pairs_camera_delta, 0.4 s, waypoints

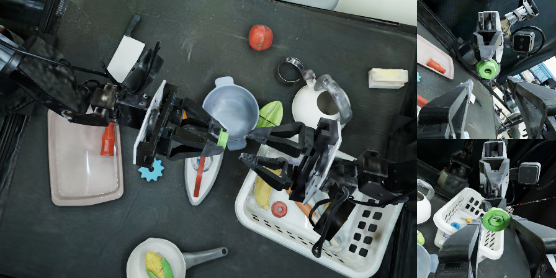R 14 1 524, 97 24 0, -18 70 -69, 31. L 62 12 518, -98 -22 2, 14 -68 -72, 44. Camera 753, 1 -16 -99

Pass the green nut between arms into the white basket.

R: position x=+1 y=+1 z=-1 rotation rx=+0.2 ry=+0.2 rz=-0.1 grip=-4 | L: position x=-40 y=-8 z=+2 rotation rx=-0.4 ry=-0.2 rz=-0.3 grip=+9
